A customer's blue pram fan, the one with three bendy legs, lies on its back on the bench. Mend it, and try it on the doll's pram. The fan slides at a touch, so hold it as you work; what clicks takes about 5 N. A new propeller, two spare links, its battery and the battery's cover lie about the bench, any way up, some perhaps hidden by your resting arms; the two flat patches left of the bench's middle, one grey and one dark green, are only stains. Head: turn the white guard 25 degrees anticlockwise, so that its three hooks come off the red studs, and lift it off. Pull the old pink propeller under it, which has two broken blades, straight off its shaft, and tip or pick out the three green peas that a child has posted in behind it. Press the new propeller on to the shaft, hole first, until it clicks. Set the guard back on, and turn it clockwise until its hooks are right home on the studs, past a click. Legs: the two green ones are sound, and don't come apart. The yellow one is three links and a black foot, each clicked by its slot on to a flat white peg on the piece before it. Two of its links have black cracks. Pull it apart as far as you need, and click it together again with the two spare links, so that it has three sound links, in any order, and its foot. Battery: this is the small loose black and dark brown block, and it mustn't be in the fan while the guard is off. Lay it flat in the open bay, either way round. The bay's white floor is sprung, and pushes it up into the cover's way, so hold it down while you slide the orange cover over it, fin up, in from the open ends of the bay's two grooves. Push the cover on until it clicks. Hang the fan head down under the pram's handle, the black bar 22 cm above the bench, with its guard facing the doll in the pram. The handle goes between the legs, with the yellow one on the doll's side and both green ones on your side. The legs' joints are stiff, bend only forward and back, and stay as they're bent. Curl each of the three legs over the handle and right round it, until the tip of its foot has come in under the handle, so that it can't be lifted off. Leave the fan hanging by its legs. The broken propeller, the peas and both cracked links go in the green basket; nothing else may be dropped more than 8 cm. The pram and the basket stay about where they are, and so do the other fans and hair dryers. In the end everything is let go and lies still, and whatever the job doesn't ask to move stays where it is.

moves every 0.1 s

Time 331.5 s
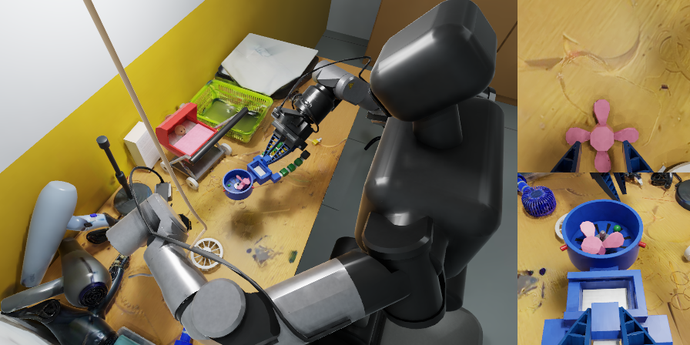C554 R504674386436558449439503580018e603664437 L438705348493591541599500517028e487628275

R512516519495504491490e517489510
R515517524494506489490e523485513
R519518529492508487490e526480514
R521518533491509486490e529475515
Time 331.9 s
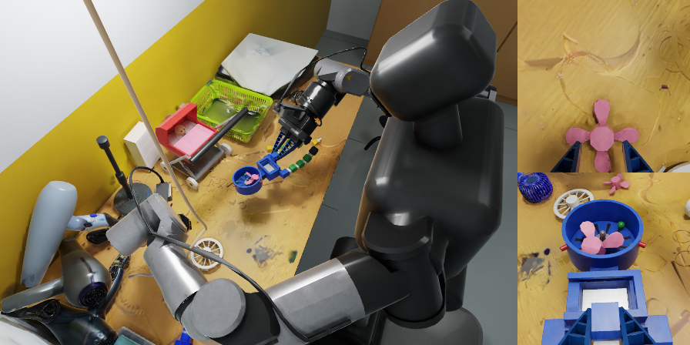C554 R511679394441561447447521582018e611657443 L438705348493591541599500517028e487628275

R523516538490511485490e530470515
R523511541489514485490e530465515
R522506544489516485490e529460514
R521502547489517485490e526455513
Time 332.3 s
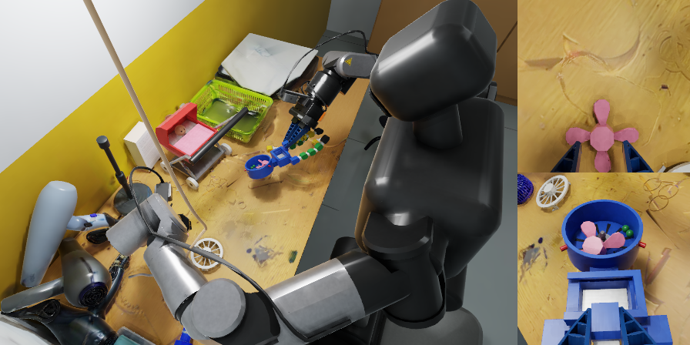C554 R520681409444564447470545584018e623642449 L438705348493591541599500517028e487628275

R517496549489519486490e522451511
R513491551489521487490e517448509
R508486551490521489490e511447507
R502482551492522490490e504446505
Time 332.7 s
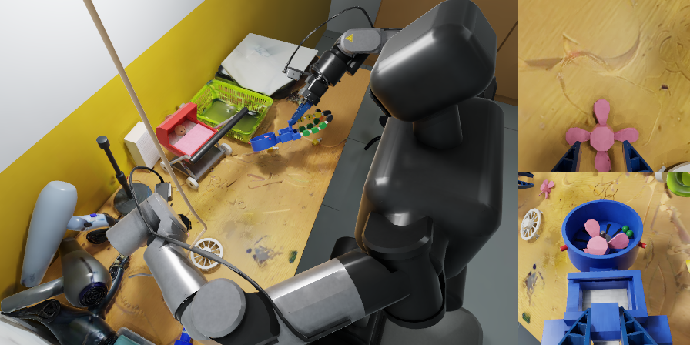C554 R523675428440564452503561579018e628621452 L438705348493591541599500517028e487628275

R496479549493522491490e497447503
R491477546494521493490e491449501
R486476544495520494490e486453499
R482477540496518495490e481457498
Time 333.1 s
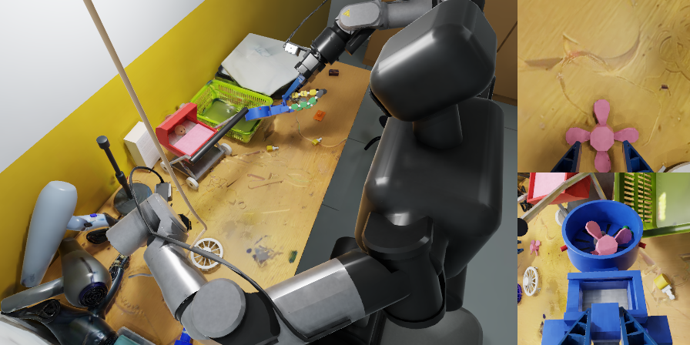C554 R518664445433565465531568567018e625601452 L438705348493591541599500517028e487628275

R478477535497517497490e478461496
R478482529498515497490e477469496
R476481525498513499490e477473495
R476483521498511500490e477477495
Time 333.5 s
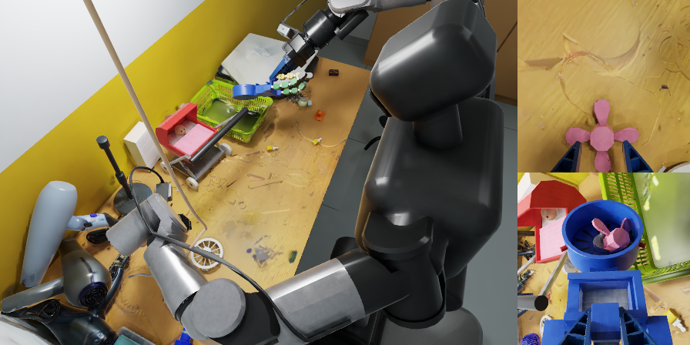C554 R508655456428565476545570555018e615588451 L438705348493591541599500517028e487628275

R479488516498510499490e479482495
R482491512499508499490e482486496
R486493509500505500490e487491497
R492496507e492495498
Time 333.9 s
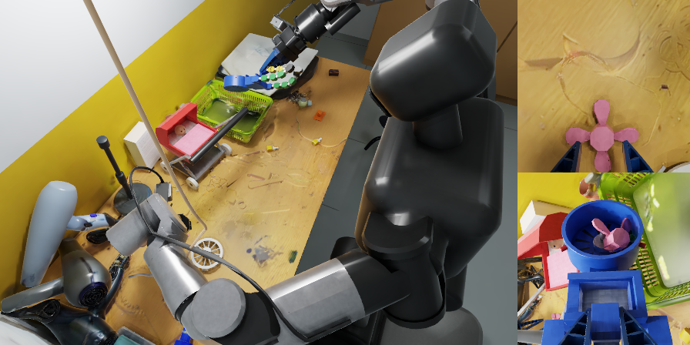C554 R501652459426565481550571550018e609583449 L438705348493591541599500517028e487628275

R497498504e497498499
R500499503
R500499503
R500498503
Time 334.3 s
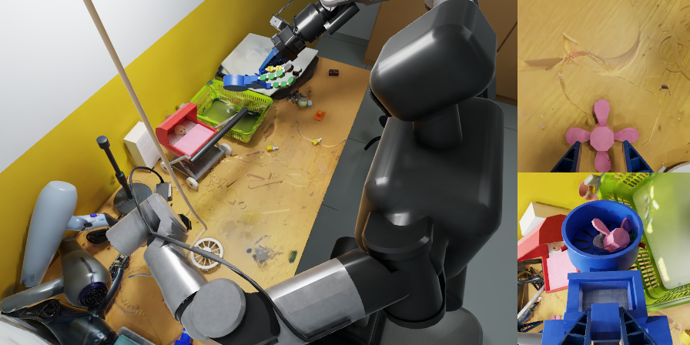C554 R501652460426565482550571550018e608582449 L438705348493591541599500517028e487628275

R500499503
R500499503
R500499503
R500499503
R500499503
R500499502
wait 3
R499505499495503502490
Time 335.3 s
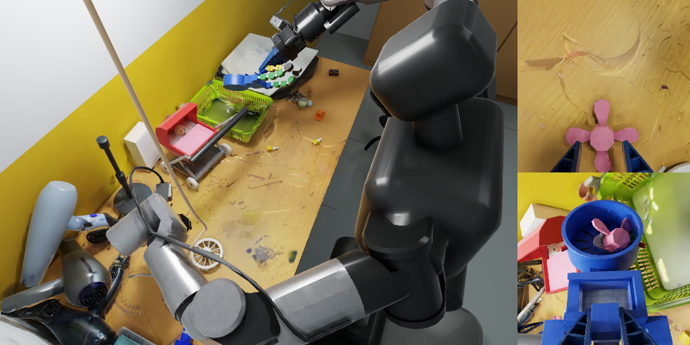C554 R500652460426564482550572548018e609583449 L438705348493591541599500517028e487628275

R498511498490505504490
R500516496488505504490
R500517495488504504490
R500518495488504504490
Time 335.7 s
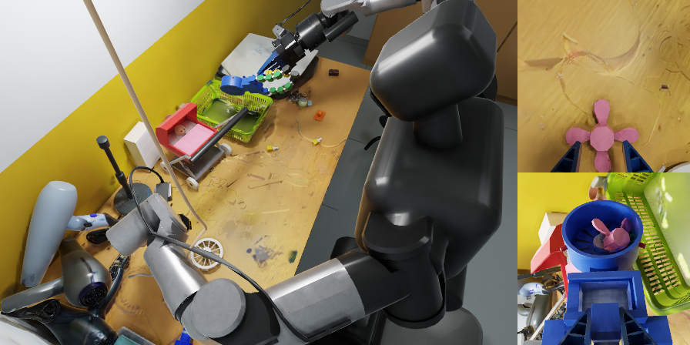C554 R499656459420555477547582532018e610589452 L438705348493591541599500517028e487628275

R500518496488505503490
R501518497488505503490
R501517497488505504490
R502516498489505503490
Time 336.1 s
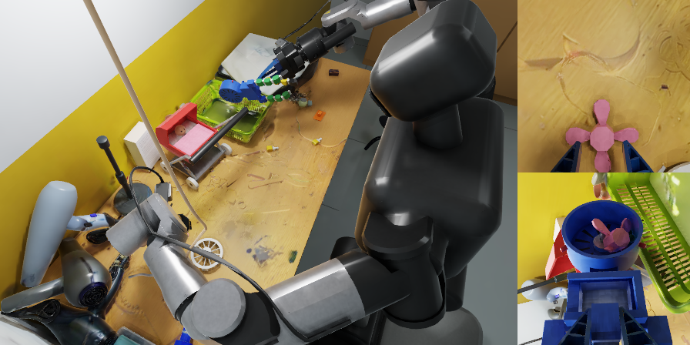C554 R499662458415545475543589514018e609594454 L438705348493591541599500517028e487628275

R502516498488505503490
R501515497487505504490
R501514497489504503490
R501513497489504503490
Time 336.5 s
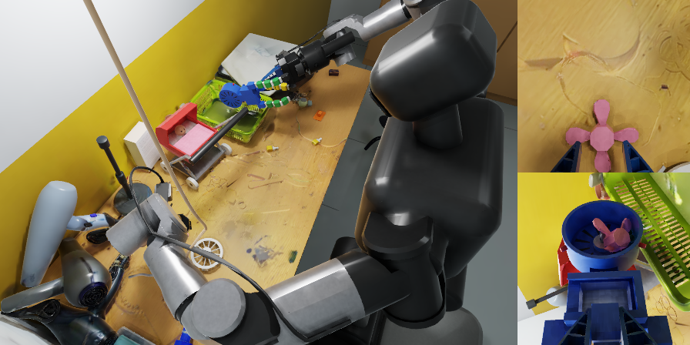C554 R499666458410536475538592496018e607599456 L438705348493591541599500517028e487628275

R501511496488505504490
R502512496489504504490
R502511495489504504490
R501509497489504504490
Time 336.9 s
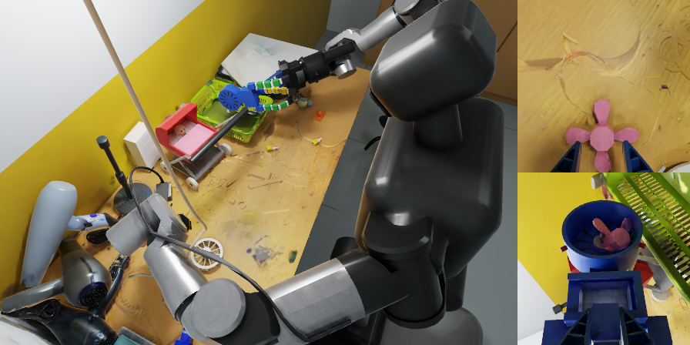C554 R499670457406525477531593478018e605603457 L438705348493591541599500517028e487628275

R502509497489503504490
R501506497494502502490
R501506497493503502490
R500503496490504504490
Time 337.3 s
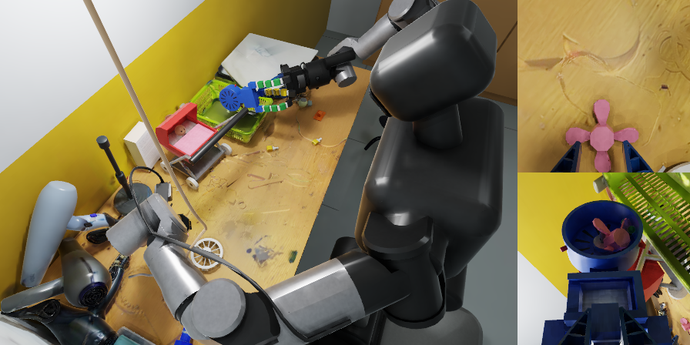C554 R499671458404518480525591465018e603607457 L438705348493591541599500517028e487628275

R501507494490503504490
R501505495493502503490
R501504497492502503490
R501503498489504505490
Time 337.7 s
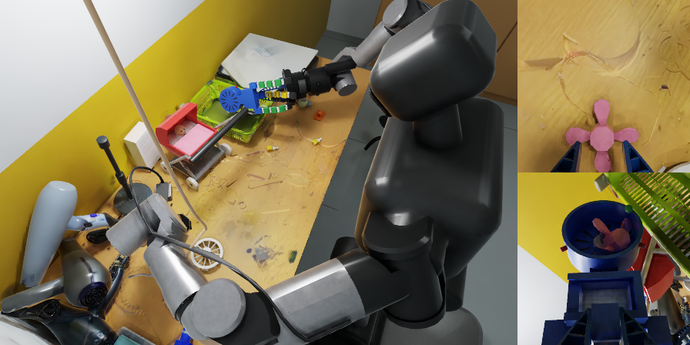C554 R499673457402510482518586453018e601611458 L438705348493591541599500517028e487628275

R501505497489504504490
R502506497488505504490
R501504498486506506490
R502504496489503504490
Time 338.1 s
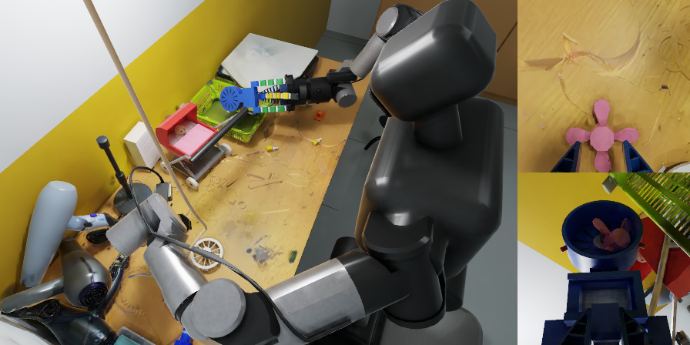C554 R500675457401501489508577437018e599617458 L438705348493591541599500517028e487628275

R502504497488504505490
R501502500485507507490
R502506497483506506490
R503505497483506507490
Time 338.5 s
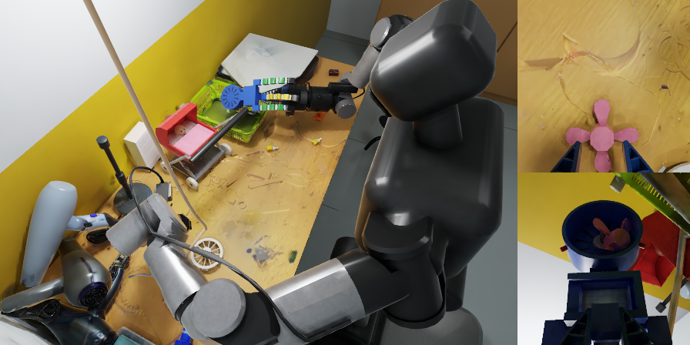C554 R501675458400491500495562422018e597623457 L438705348493591541599500517028e487628275

R502503497490504504490
R501502496497500501490
R500499497
R500499498
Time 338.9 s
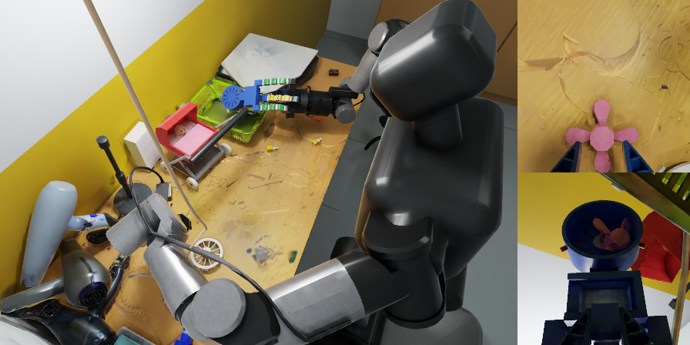C554 R501676458401489502492558419018e596625457 L438705348493591541599500517028e487628275

hold
R500499498
R500499498
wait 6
R500498501492502503490
R501495503485503505490
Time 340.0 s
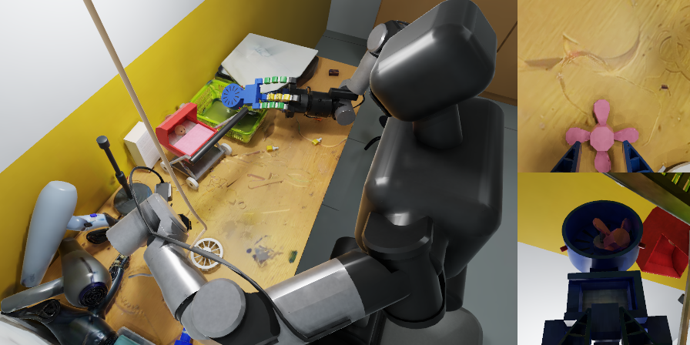C554 R501675458401486504489551415018e596627457 L438705348493591541599500517028e487628275

R503496502483503505490
R503496502482503506490
R502497501482504506490
R502497501482504506490
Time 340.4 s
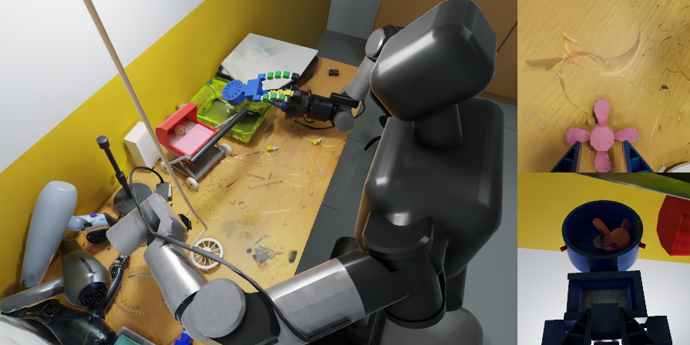C554 R502673460403479515480526405018e595630456 L438705348493591541599500517028e487628275

R502497500482504505490
R502498500482505505490
R502497500482505505490
R502498499482505505490e504506499
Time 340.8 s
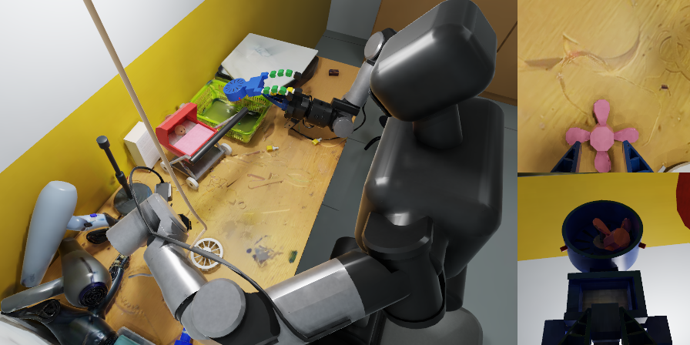C554 R503672461407477528472499404018e595632455 L438705348493591541599500517028e487628275

R501498499489502503490e505505499
R500501498497500501490
hold
hold
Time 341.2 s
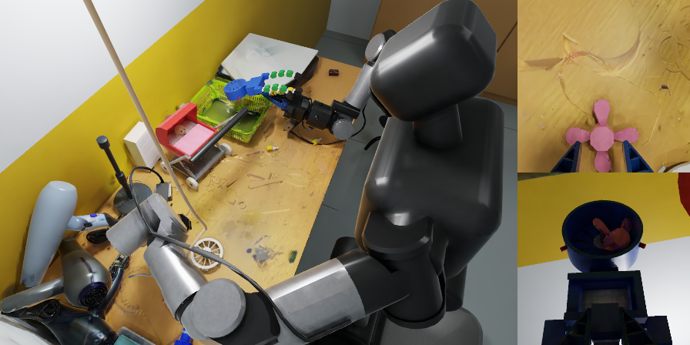C554 R503672460407477530471492405018e596633455 L438705348493591541599500517028e487628275

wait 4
R500499500507498497490
R500499500515496495490
R500498502517495495490
R499499502517495494490
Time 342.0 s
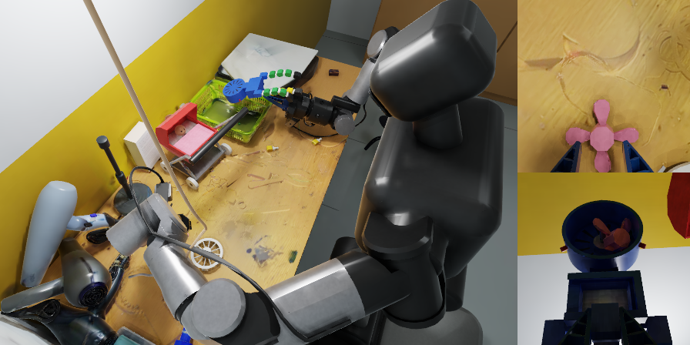C554 R503672459404478519477513403018e597630456 L438705348493591541599500517028e487628275

R499498502518495494490
R499497502518495495490
R499497503517495495490
R500497504517495495490
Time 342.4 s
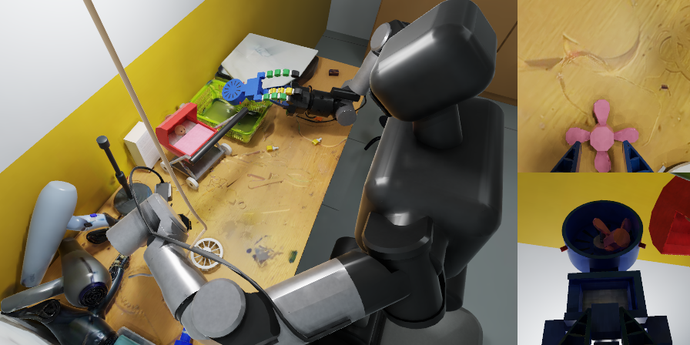C554 R502671459402483506487539409018e598626457 L438705348493591541599500517028e487628275

R500496504517495495490
R500496504517494495490
R499495505517494495490
R499495506517494494490
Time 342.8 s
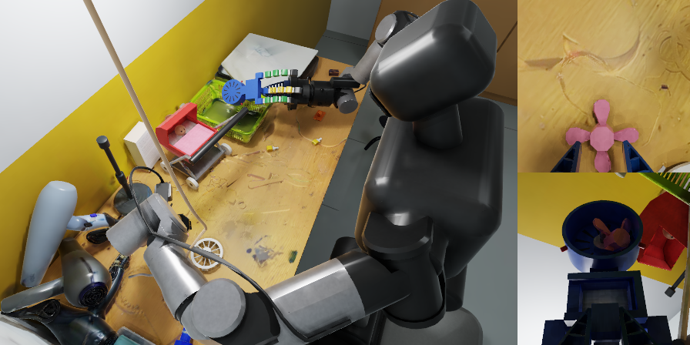C554 R502670460401491493500561421018e600620458 L438705348493591541599500517028e487628275

R500494506517494495490
R500493507517494495490
R499493506517494495490
R499491507517494495490
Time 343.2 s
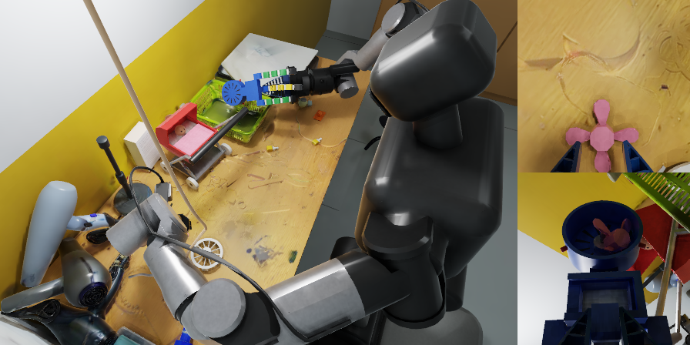C554 R502669460402503481514579440018e602613458 L438705348493591541599500517028e487628275

R500492506517494495490
R500491506516494496490
R500491505516493496490
R499491506516493496490
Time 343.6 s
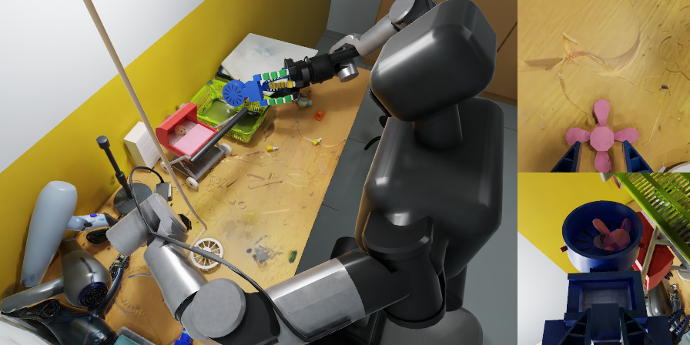C554 R503667461405516472526589463018e605607457 L438705348493591541599500517028e487628275

R499490506516493496490
R500490505516493497490
R500489505517494497490
R499490505516494497490
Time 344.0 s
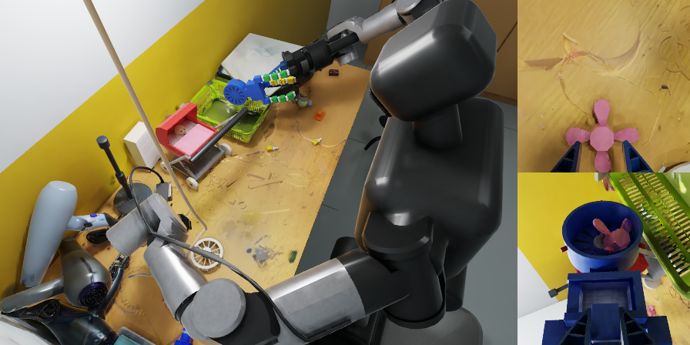C554 R503665462410529467534593490018e606602456 L438705348493591541599500517028e487628275

R499488503515492497490
R500489503516492497490
R499488505517493498490
R499488504516493497490
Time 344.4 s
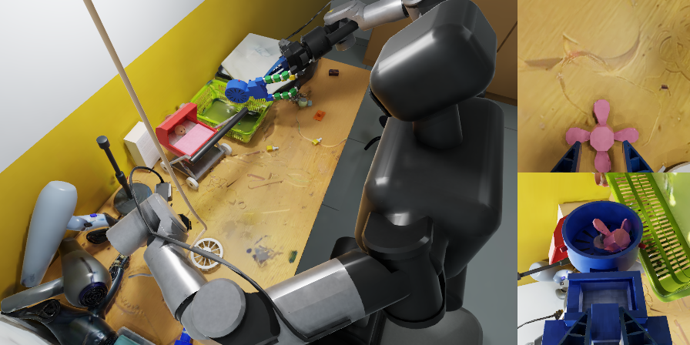C554 R504662462417543464540590517018e607598455 L438705348493591541599500517028e487628275

R498491503508497499490
R497493503
R500499502
R500499502
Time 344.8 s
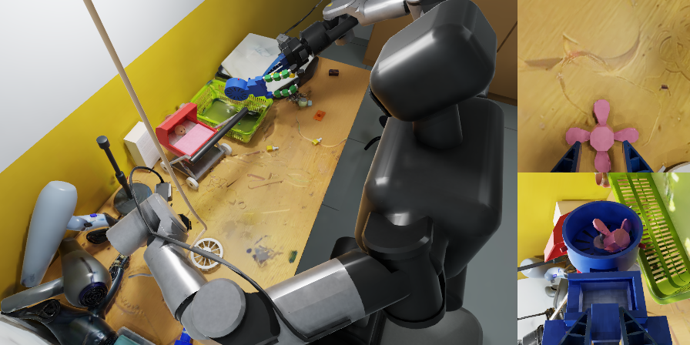C554 R503660463418545465539589522018e607597455 L438705348493591541599500517028e487628275

hold
hold
hold
hold
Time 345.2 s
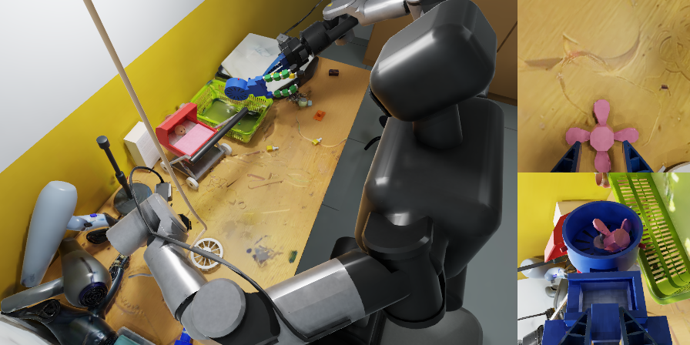C554 R503660463418545465539589522018e607597455 L438705348493591541599500517028e487628275

hold
hold
hold
R502500500501500500490e501499500
R506499501503499500490e504498499
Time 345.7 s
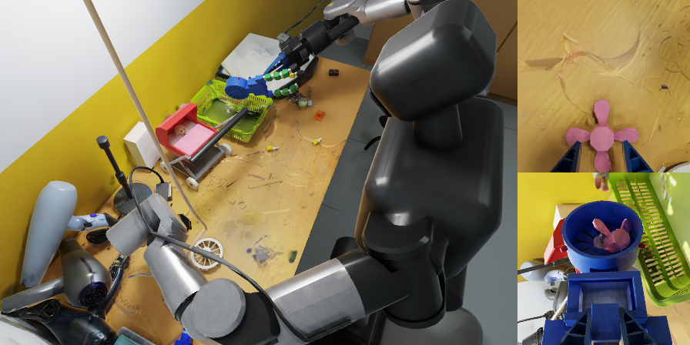C554 R504660464417545466539589523018e608597455 L438705348493591541599500517028e487628275

R511498500504497500490e509498499
R516498501506496500490e513498498
R521498501508495500490e518497497
R525499500509494500490e522498496
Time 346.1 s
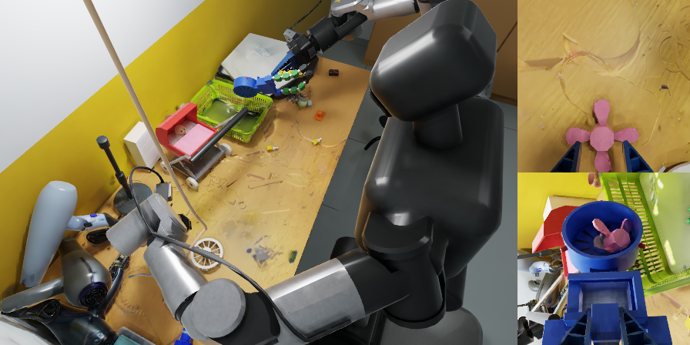C554 R512660465420549466538586534018e614596454 L438705348493591541599500517028e487628275

R528501499510494500490e525501495
R530505497510493501490e528505495
R530508493509492502490e528509494
R530515488509491501490e528515494
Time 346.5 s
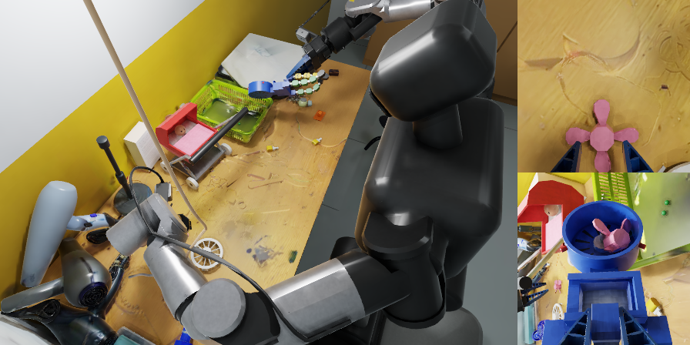C554 R525664465423554466534579551018e625599452 L438705348493591541599500517028e487628275

R527519481509489502490e528524495
R518520472509486505490e525533496
R510523465507484506490e518537497
R502524459507482506490e511540498
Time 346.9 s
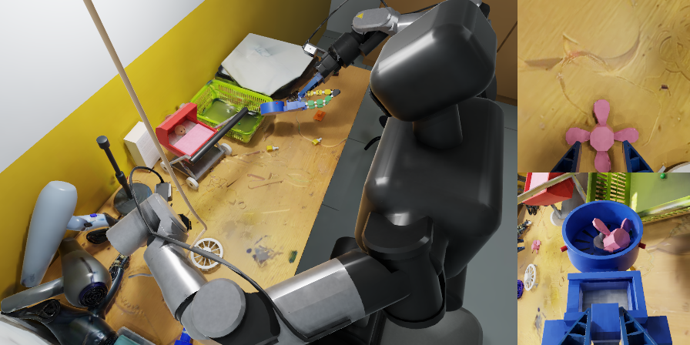C554 R534675454428556459518572567018e634612450 L438705348493591541599500517028e487628275

R495525451507481507490e504544498
R487522444507479509490e496546499
R481520438508476511490e487547500
R474515434509475513490e479546500
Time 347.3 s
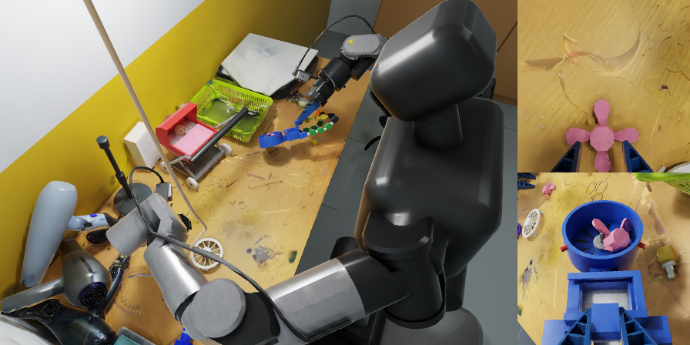C554 R529686432437554445488563576018e631630449 L438705348493591541599500517028e487628275

R471511431510474513490e471543500
R470505429510474514490e465539499
R469499429511474516490e460534498
R472495431512474517490e457528497
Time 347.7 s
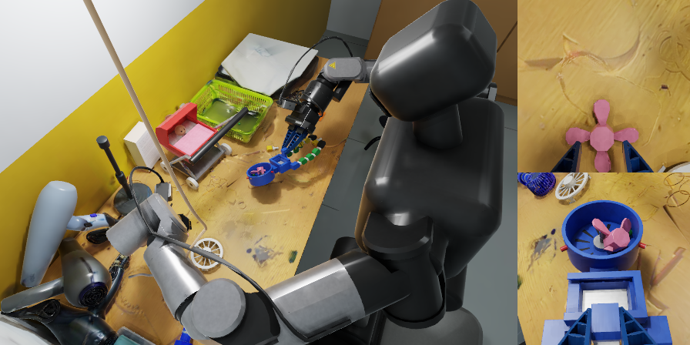C554 R517690404449554433449544574018e617646449 L438705348493591541599500517028e487628275

R475492433512475517490e456523496
R478489438512477516490e456517495
R481487443511479516490e458512495
R485487451510482515490e463508494
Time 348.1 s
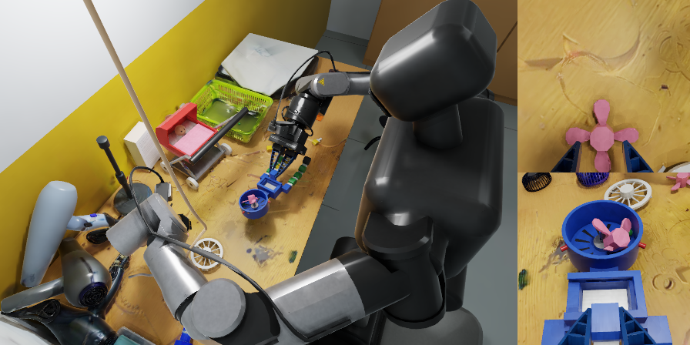C554 R509687381459556428421517559018e601653447 L438705348493591541599500517028e487628275

R489489458509485513490e468506494
R492490466507487511490e474503495
R496491475505490508490e481501496
R498494485503495505490e489501497
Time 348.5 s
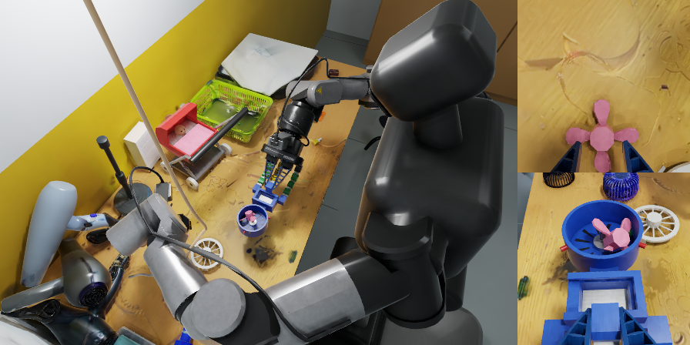C554 R506684369463558427411501546018e591654445 L438705348493591541599500517028e487628275

R500497493502498502490e496500499
R500498497
R500498498
hold
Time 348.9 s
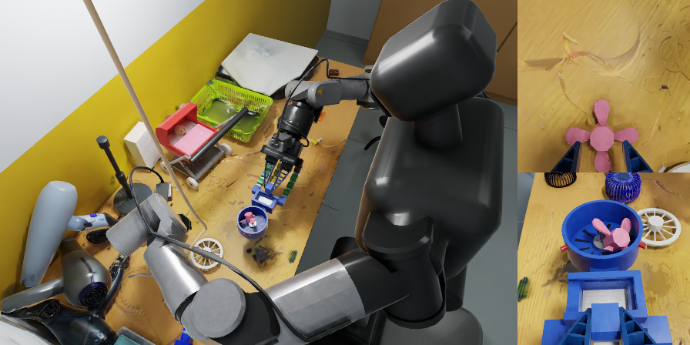C554 R505684368463558428411500546018e590654445 L438705348493591541599500517028e487628275

hold
hold
hold
hold
R499512500e504506497
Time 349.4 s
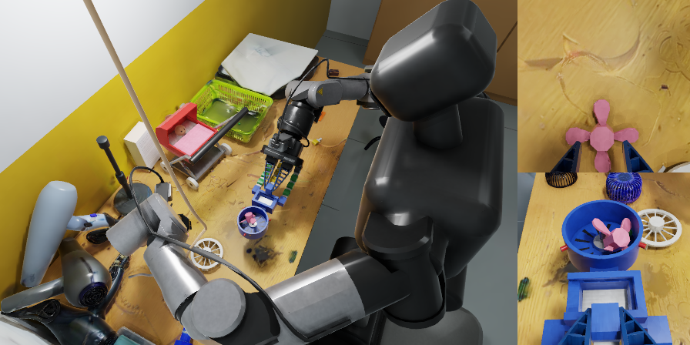C554 R505684368463558427411499545018e590655444 L438705348493591541599500517028e487628275

R497540501499500501490e509516490
R500564502e513523484
R505559501500501497490e512520486
R504529500500501497490e505509493
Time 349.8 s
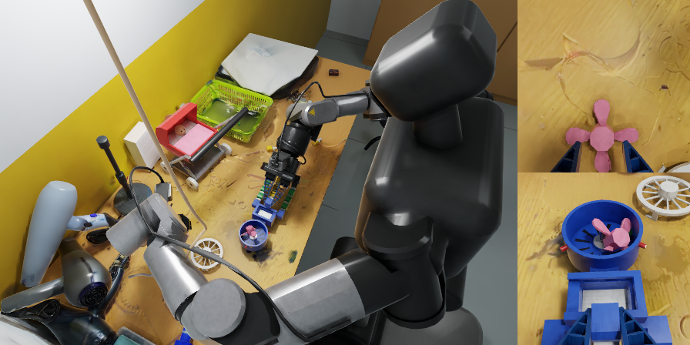C554 R506703367463558427410499544018e594662440 L438705348493591541599500517028e487628275

R500507501
R499501502
R499502502
R499502502
R499502502
R499502502
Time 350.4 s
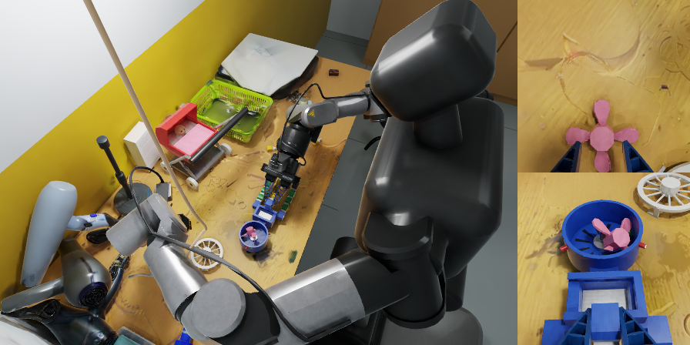C554 R506704367463558427411499545018e594662439 L438705348493591541599500517028e487628275

R499502502
R500501502
hold
R500502501
R500504501
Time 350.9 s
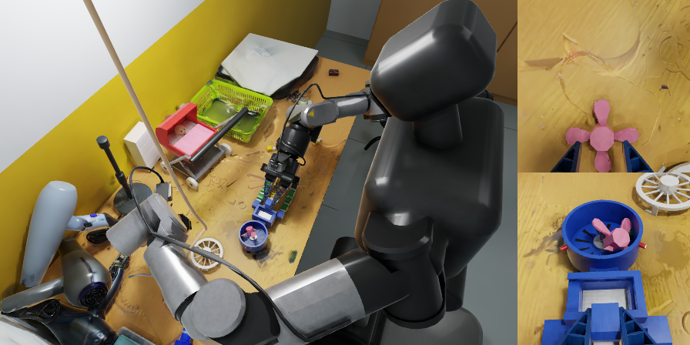C554 R505704368463558427411499545018e594662439 L438705348493591541599500517028e487628275

R500505501
R501506500
R501506500
R501506500
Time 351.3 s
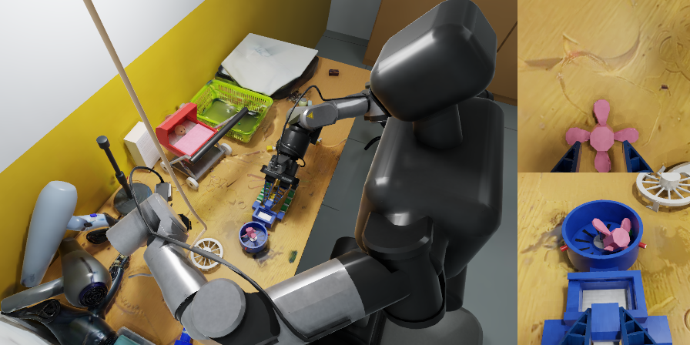C554 R505706368463558427411499545018e594663439 L438705348493591541599500517028e487628275

R500505500
R501503500
hold
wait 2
R501501501500500500514
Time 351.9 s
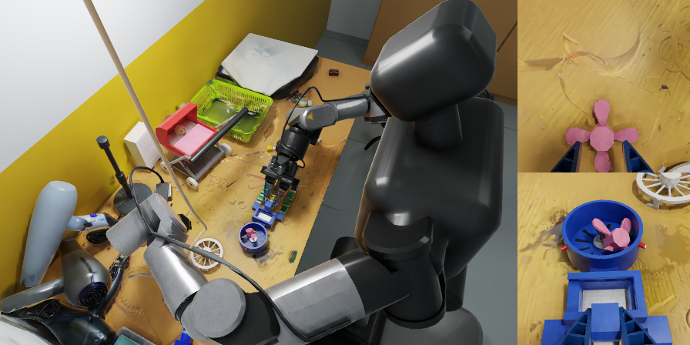C554 R505707368463558427411499545019e594663438 L438705348493591541599500517028e487628275

R501501501500500500513
R500501501500500500510
hold
hold
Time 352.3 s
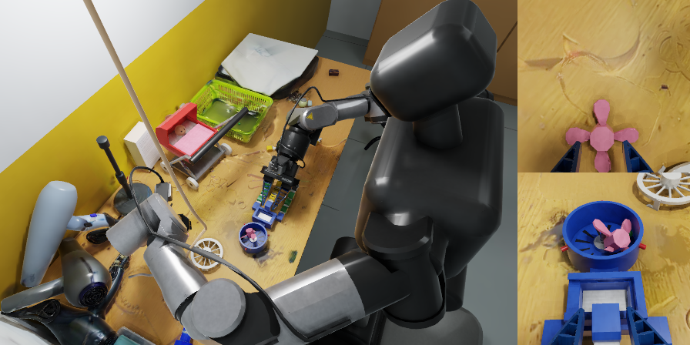C554 R505707368463558427411499545029e594662439 L438705348493591541599500517028e487628275

hold
R501479502
R502456503
R501443503
R501444503
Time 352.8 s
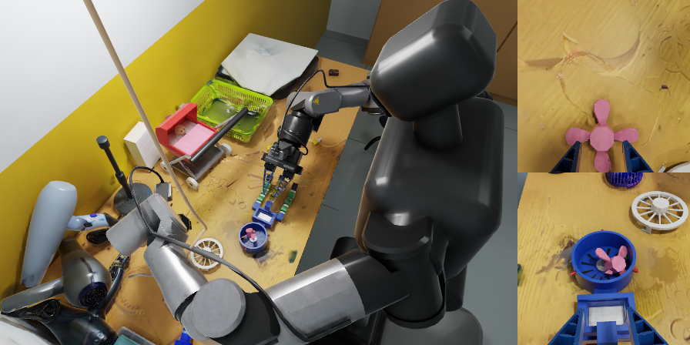C554 R506690369463558427411501546029e593657443 L438705348493591541599500517028e487628275

R501445503
R501445503
R501467502
R500489500
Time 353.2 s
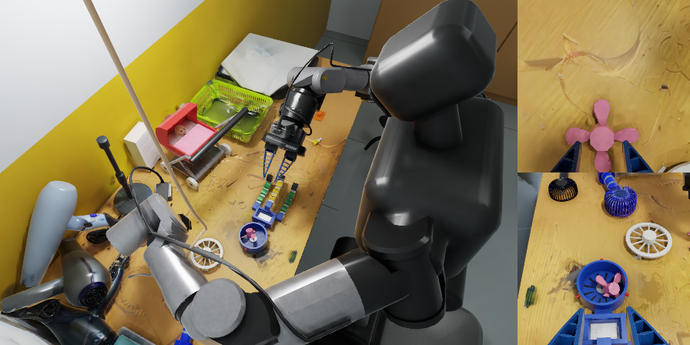C554 R506674370462557427411499546029e589650447 L438705348493591541599500517028e487628275

R502500499
R502500499
R502500499
R502500499
R502500499
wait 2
